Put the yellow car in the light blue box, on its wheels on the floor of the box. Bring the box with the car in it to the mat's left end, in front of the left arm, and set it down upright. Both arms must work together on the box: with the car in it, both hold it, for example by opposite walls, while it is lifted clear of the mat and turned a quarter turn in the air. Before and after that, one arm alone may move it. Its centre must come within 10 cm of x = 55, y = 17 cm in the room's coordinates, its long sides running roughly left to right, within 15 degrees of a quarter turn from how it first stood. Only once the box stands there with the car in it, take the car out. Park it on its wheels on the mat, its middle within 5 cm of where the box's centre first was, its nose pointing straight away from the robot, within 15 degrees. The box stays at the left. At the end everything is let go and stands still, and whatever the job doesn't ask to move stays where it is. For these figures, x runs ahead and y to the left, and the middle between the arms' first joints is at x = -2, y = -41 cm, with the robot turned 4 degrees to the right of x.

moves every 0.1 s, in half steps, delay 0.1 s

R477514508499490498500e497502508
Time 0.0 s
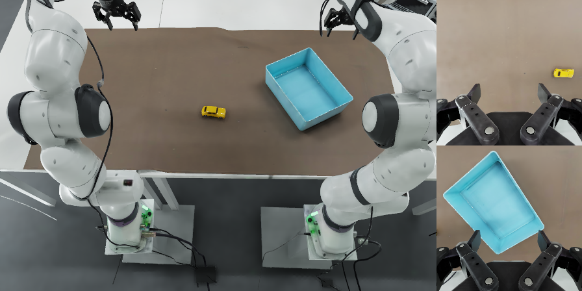C564 R610709459496600499599503486087e611651340 L416701461506600500599494491088e409651343

R411552526500464496500e486508528
R312610540499426492500e467518554
R205672539499386487500e446530580
R263646527499408487500e453528568
R214670494502390488500e437536575
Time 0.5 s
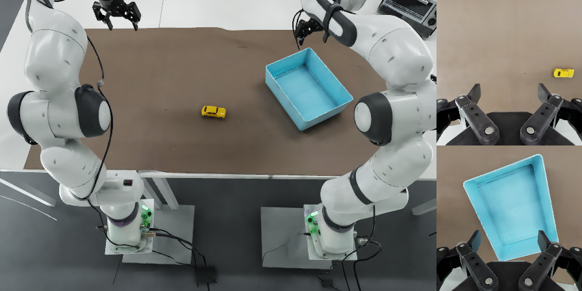C564 R581724462500600498598501522087e607653346 L416701461506600500599494491088e409651343

R322610492501422493500e460526548
R256636451503396497500e441534550
R197658396503372501500e423542549
R258624409503398501500e437534536
R249632369502398504500e428540536
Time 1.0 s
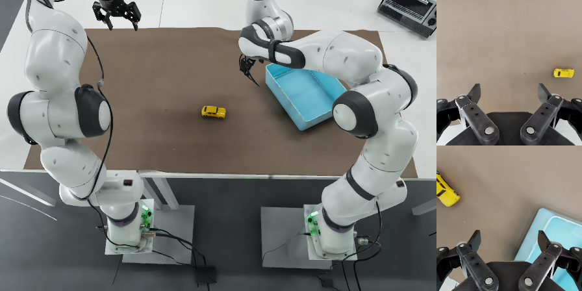C564 R529752453503600499562499578087e595659356 L416701461506600500599494491088e409651343

R285614367501404506500e436538528
R333588387501420506500e450532522
R402554431500450504500e470522515
R460524478502474504500
R496504511503488503500
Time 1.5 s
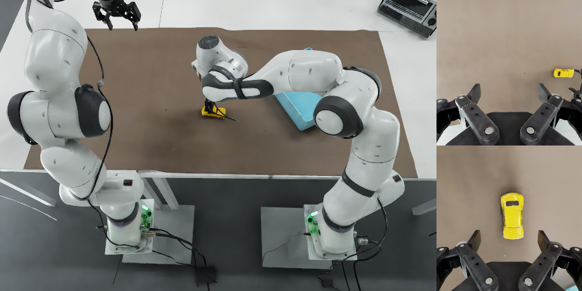C564 R492771428501600498516502599087e583665360 L416701461506600500599494491088e409651343

R505498517503494503500
R505498515
R503498512
R502498510
R502498510
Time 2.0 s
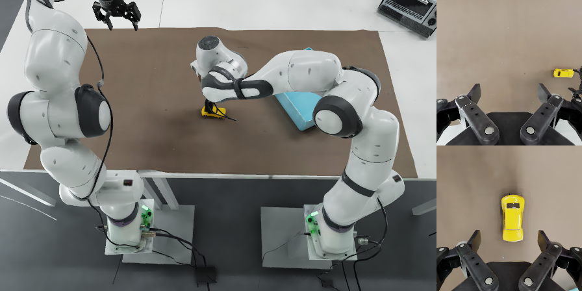C564 R492771429500600499515501599087e583666361 L416701461506600500599494491088e409651343

R502498510
R501498508
hold
hold
hold
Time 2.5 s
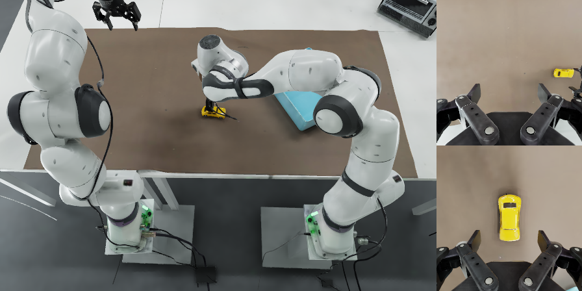C564 R493771430500600500514500599087e584666361 L416701461506600500599494491088e409651343

hold
hold
hold
hold
hold
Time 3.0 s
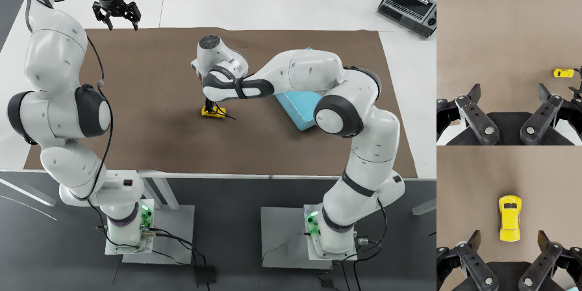C564 R492770430500600500513500599087e584666361 L416701461506600500599494491088e409651343

R502534499
R501564497
R499576498
R500584500
R499582503
R500564504
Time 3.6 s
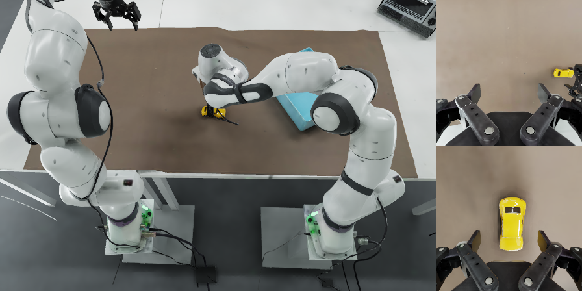C564 R493781429499600500511501599087e583668364 L416701461506600500599494491088e409651343

R500546504
R498524505501504497460
R499508503501504497460
R497502503503506497460
R497500503504506498460
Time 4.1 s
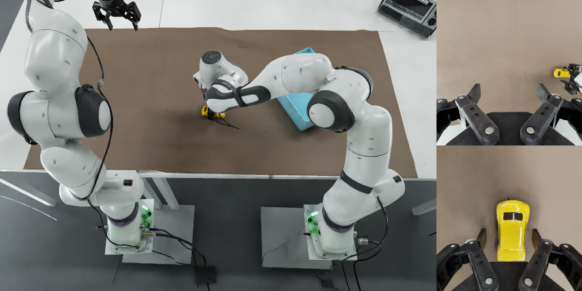C564 R493788429499600499511501599063e582671367 L416701461506600500599494491088e409651343

R497500503504506498460
R498500501501504497460
R503472501501504497460
R505442502501504497460
R508426503501504497460
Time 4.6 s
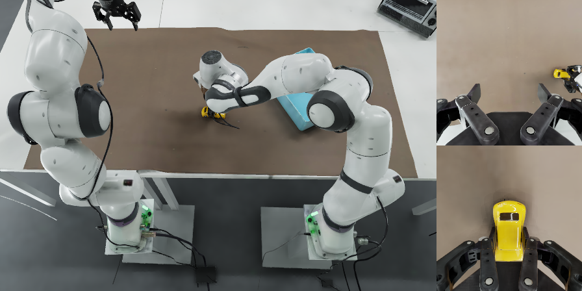C564 R493788430499600499511501599042e582670367 L416701461506600500599494491088e409651343

R528408505501506497490
R547402503498508496490
R562404502497508497490
R576414500495512498490
R588428497495516498490
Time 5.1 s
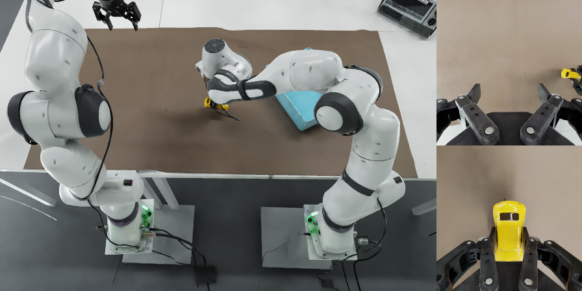C564 R498773434499600502515498599042e586665361 L416701461506600500599494491088e409651343

R593436494495520498490
R597440493496524500490
R597440493496528500490
R597438493496530500490
R598438495496534500490
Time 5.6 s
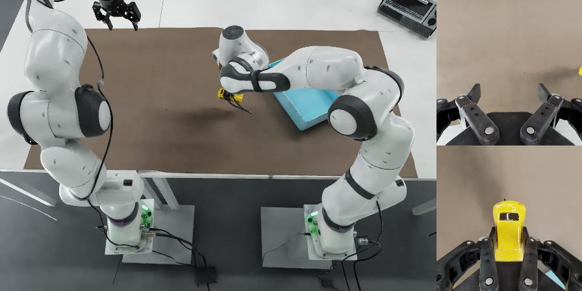C564 R513765438500600501526499596042e592659355 L416701461506600500599494491088e409651343

R596436495496536500490
R593438494496538500490
R593442494497538499490
R593448494498538501490
R593452494496538502490
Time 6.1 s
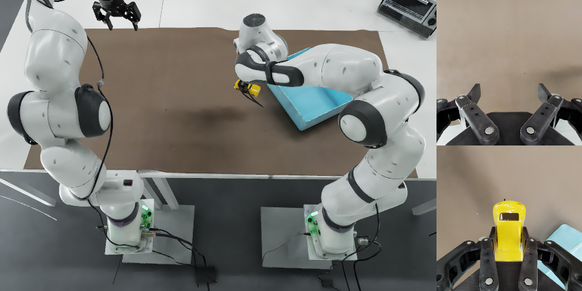C564 R530757441501600501544499590042e597655348 L416701461506600500599494491088e409651343

R595458493496538502490
R598464495496538502490
R596468495497538503490
R593472494497538503490
R593474494497540503490
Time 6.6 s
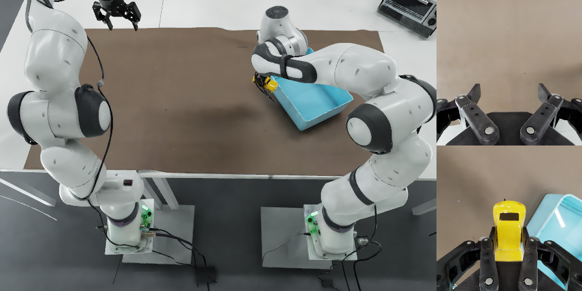C564 R548754445502600501561498579042e601652343 L416701461506600500599494491088e409651343

R590476496497540503490
R590478496498538505490 L507504497
R589478499498538505490 L515506495
R589478499498538505490 L521510493
R587478499498536505490 L546520486500498500500
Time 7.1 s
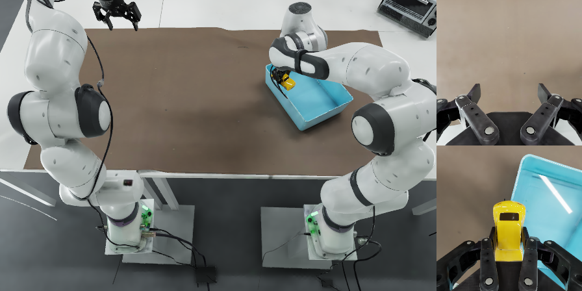C564 R567754448503600500576498565042e604651340 L417701461506600500599494491088e409651343

R585478500499534507490 L567530479500494500500
R583480501501532506490 L583536475502492499500
R578494499501526506490 L589538470504490498500
R572510499501522506490 L590538465504486498500
R566522502501518506490 L587536460504484498500
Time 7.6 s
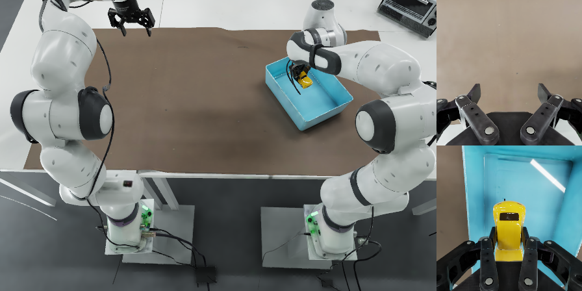C564 R587755451503600499586498551042e607651340 L430708459506600498600494494088e411651341

R545544502501512506490 L588534457504482498500
R527562501502508506490 L589534459505480496500
R512578503502504506490 L587534460505480496500
R504588505 L587536460505480496500
R502590506 L587536460505478496500
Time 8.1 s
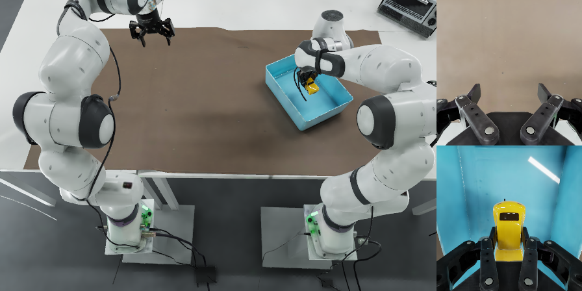C564 R594766451502600500588499547042e609652342 L445714454506600499600494503088e413650338

R501588508 L585536461505478496500
R504578509 L585536461505478496500
R505566511 L585536461503480497500
R505558511 L585534461502480495500
R505534511500504500526 L585534461502480495477
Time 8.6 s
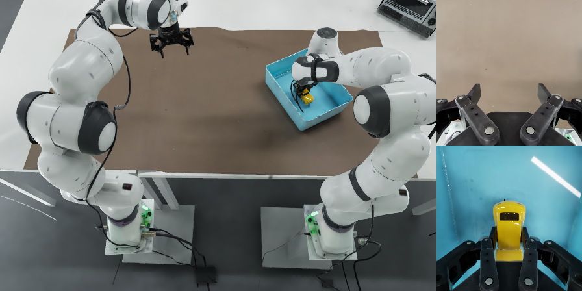C564 R593783451500600499588500547042e609654350 L461722449506600500599494514088e415650336

R505516511500504500526 L586534463504478494477
R505500511502504499526 L585536465505478496478
R507476510502504499522 L588538466503478497495
R507452510502504499508 L589538468503480497500
R506430508 L588540471502480495500
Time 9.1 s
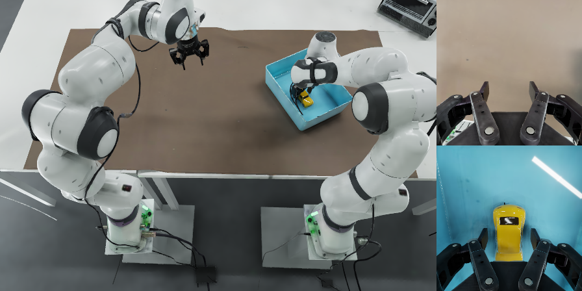C564 R593786451500600499588501548068e609655352 L477729443507600502596493526065e417650336

R507404506 L587542475503480497500
R506386499 L588544477501480497500
R506378498 L588544477501480497500
R519384503497504503500 L587544480502482499500
R530392509496504506500 L586544482504484498500
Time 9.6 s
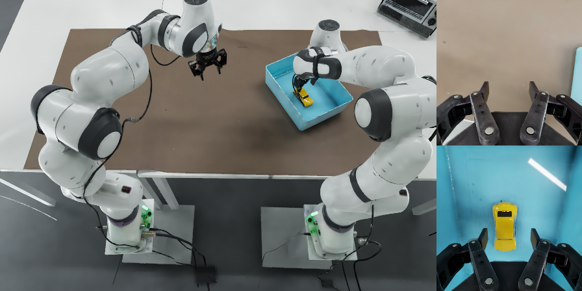C564 R594772453502600501588498547068e609653347 L494736437509600502592491537065e420651338

R539402514495504509500 L584542483504484500500
R554428524494504511500 L581540485505488502500
R565452533493504514500 L580538487505490502500
R571470537492502517500 L578534490504494500500
R548482529491502515500 L558522499
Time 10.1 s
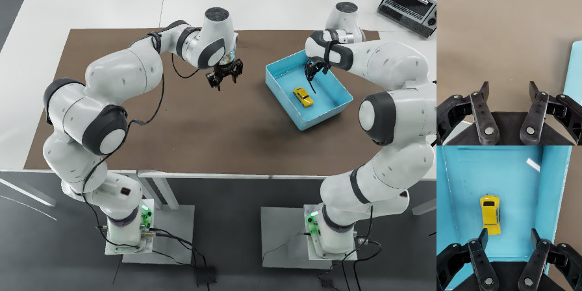C564 R605759456500600500588500547068e611652344 L509744431510599503589490544065e423652343

R539492533491502515500 L537512506
R530496535493502514500 L522504510
R528496534493502514500 L514500511
R527494532494502511500 L514498511
R521492528494502511500 L515498509
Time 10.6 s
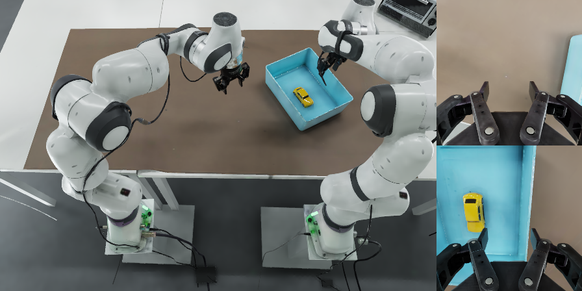C564 R615759461496600498589504546068e614654348 L514746430510599503589490545065e425653345

R515490524494502511500 L515500509
R506488519496500511500 L515500509
R505488517496500511500 L514502507
R505488515496502511500 L513500510
R507488517495502509500 L513500510
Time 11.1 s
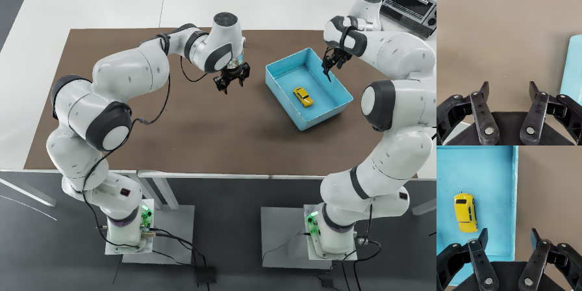C564 R620760464495600497588506546068e615655352 L514746430510599503589490545065e425653346

R507488517497502508500 L513500510
R502488514497502508500 L512500508
R497488512497500508500 L512500508
R493488509497500508500 L511500506
R492488508497500508500 L509500507
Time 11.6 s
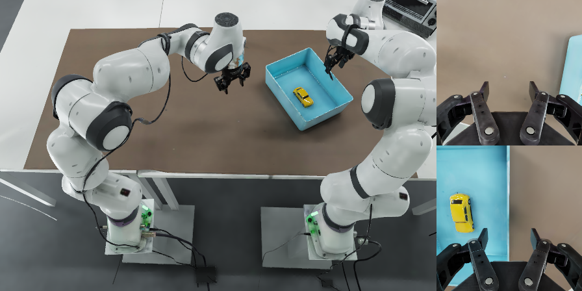C564 R622760465494600497588507546068e616656353 L515746430510599503589490545065e425653346

R492488506497502508500 L508500508
R492488506497502508500 L506500504
R492488506497502508500 L504500505
R492488506497502508500 L503500503
R492488506497502508500 L503500503
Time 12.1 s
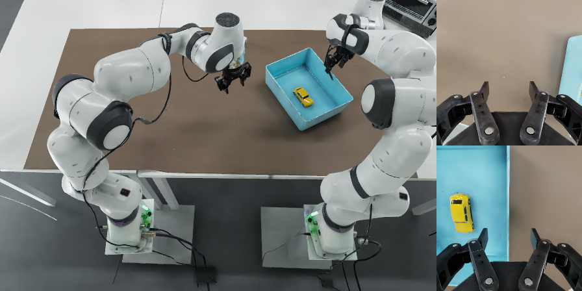C564 R622760465494600496588507546068e616656353 L515746431510599504589489545065e425654346

R494490507497500508500 L503500503
R494494507 L503500503
R495498504 L503500503
R494500502 L503500503
R494500501
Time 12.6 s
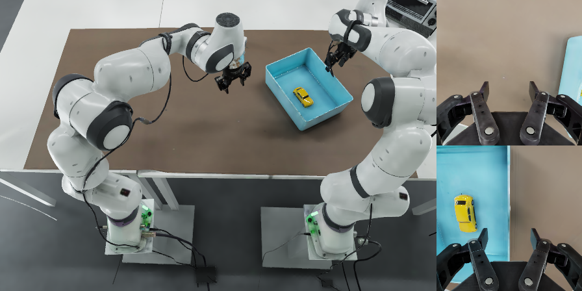C564 R622759466491599495588511546068e616656354 L516746431510599505589489545065e425654346

R496500500
R496500500
R496500500
R496500500
R496500500
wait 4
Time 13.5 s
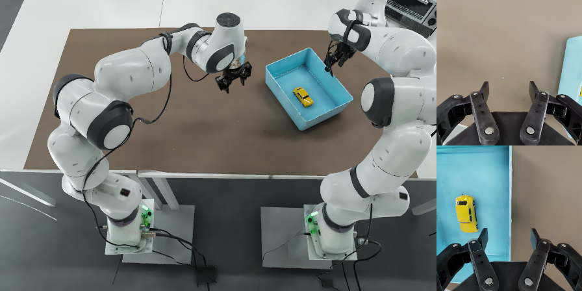C564 R621759466490599495588511546068e616656354 L516746431510599505589489545065e426654347

hold
hold
R497528499
R495558498
R493574499
R493582499
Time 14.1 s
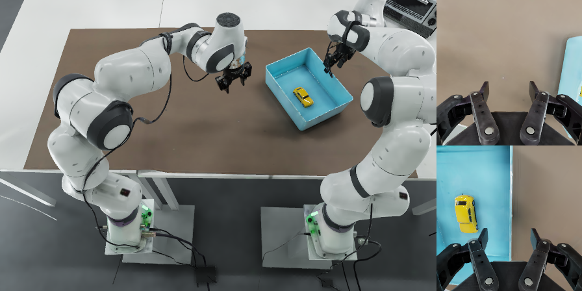C564 R620763466490599493588512546068e616657356 L516746431510599505589489545065e426654347

R494582496
R496556495504502498460
R498530496506502498460
R499510498506500498460
R499500498506500498460
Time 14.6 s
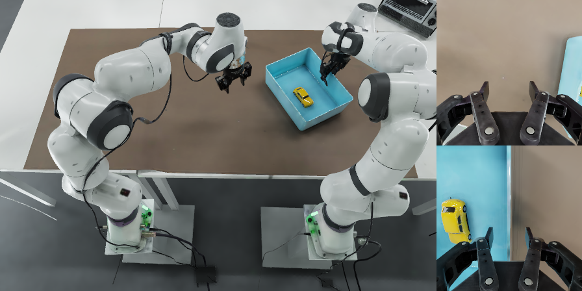C564 R620774466490599492588513546044e617660360 L516746431510599505589489545065e426654347

R500498496506500498464
R500498496506502498472
R500498496506502498485
R500498496506502498495
R500498496506502498495
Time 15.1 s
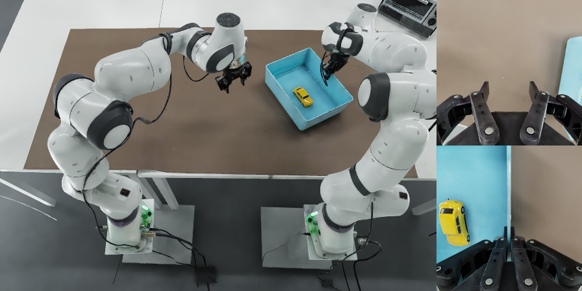C564 R620774466490599493588513546005e617660360 L516746431510599505589489545065e426654347

R500498496506502498495
R500498496506502498495
R500498496506502498495
R500498496
R500498496
R487478490 L530504500
R476458484 L559508501
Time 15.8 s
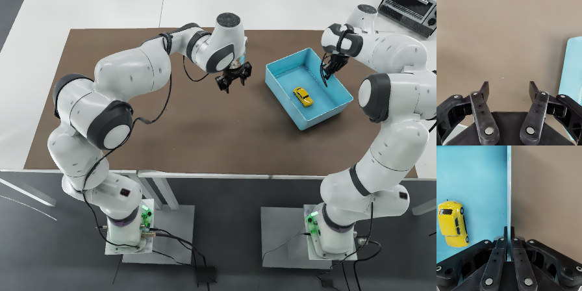C564 R620774466490599495588511546005e616659359 L516746431510599505589489545065e426654347

R470446480 L574512500
R454460474 L589516503
R444478466 L592518506
R434498459 L594518510
R452508469 L595516509
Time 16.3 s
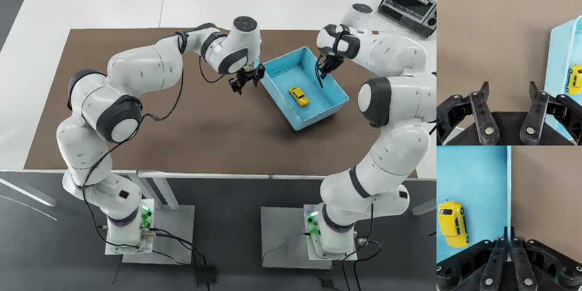C564 R611771462491599496588510546005e614657356 L532749431510599507589488545065e432659355

R472508481 L595516507
R492504491 L592514506495500504500
R501496497 L582532508495498504500
R502490499 L574548509495498504500
R502490499 L561558510
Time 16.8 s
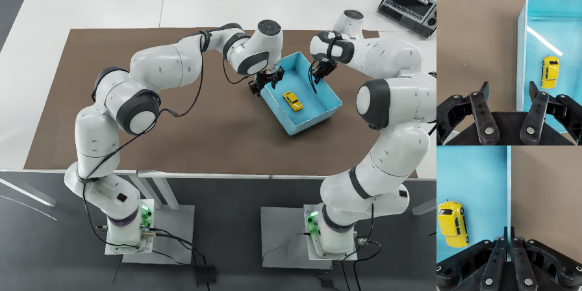C564 R607774460491599495588510546005e613656355 L548753431511599506588488545065e441667364

R502490499 L540574511
R502490499 L523582512
R502490499 L511582515
R502490499 L506568515
R502490499 L506554513
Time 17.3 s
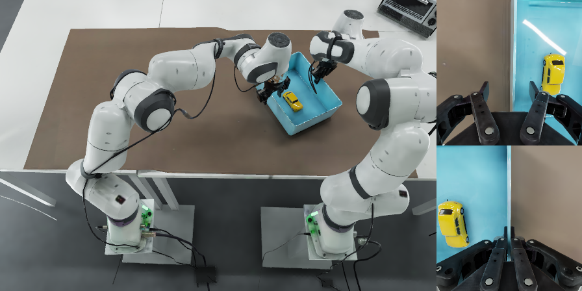C564 R607774460491599495588510546005e613656355 L555769432509600504588490546065e448676370

R502490499 L502528510502500499460
R502492499 L501508506502500499460
R501494497 L499496507502500499460
R501498497 L496492506503500501460
R498500496 L496492506503500501469
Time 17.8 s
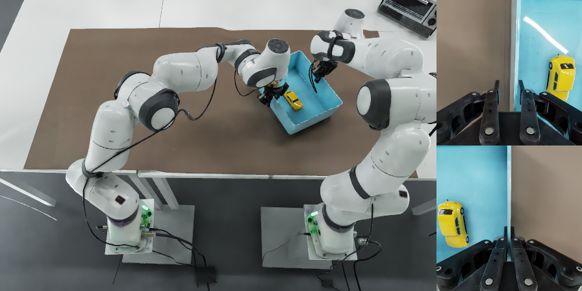C564 R608773461491599496589510545005e613656354 L556775433509599504588490546022e450679372

R498500496 L496492506503500501479
R504500500 L491494504501500502494
R506500499 L491494504501500502495
R506500499 L491494504501500502495
R506500499 L491494504501500502495
R506500499 L491494504
R506502499 L491494504
R506502499 L491494504
R506502499 L491494504
R493456499 L477448503
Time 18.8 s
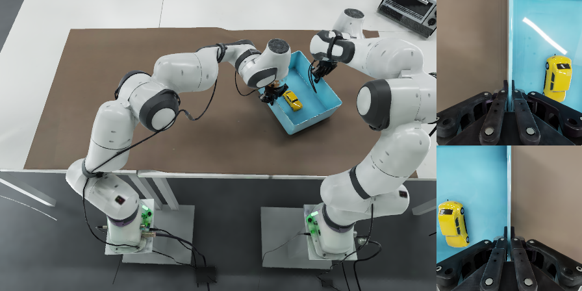C564 R607772460491599496589510545005e613656353 L557775433510599504588489546005e450678371

R478410501 L464404503
R456412493498506501495 L436404508501508502495
R439432485498512501495 L413422511498514501495
R427466477498516501495 L398456512496520500495
R423496468496522502495 L393484514495526498495
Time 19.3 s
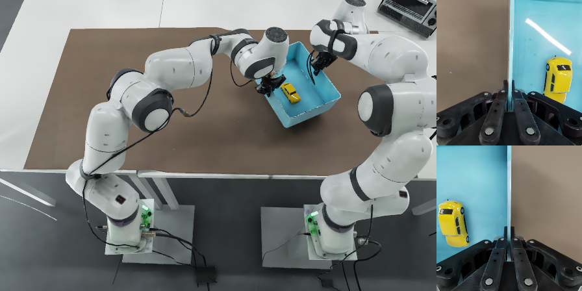C564 R601758460491600497591510540005e611654349 L549761437508599507591490541005e445672368

R422512462496528502495 L392498517495532498495
R429514457496530502495 L399504518494536496495
R430512454498534501495 L402502521496538495495
R429508452501534502495 L405500522498540494495
R432508453503534501495 L409498522498538494495
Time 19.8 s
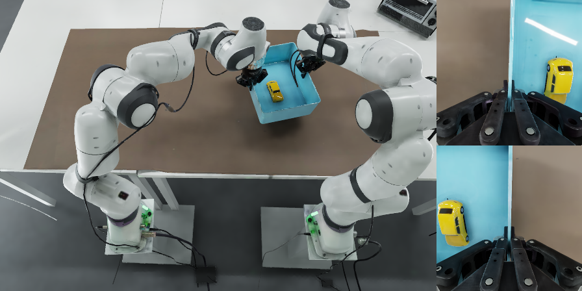C564 R588759456490599496597510521005e609653345 L532761443508600503597492523005e437667367

R429506452503534501495 L410498524498538494495
R425506452503536501495 L411498526498540494495
R431506456503532501495 L416498523498536494495
R426506456504534500495 L419498524498536494495
R422506455505534502495 L418498527498538494495
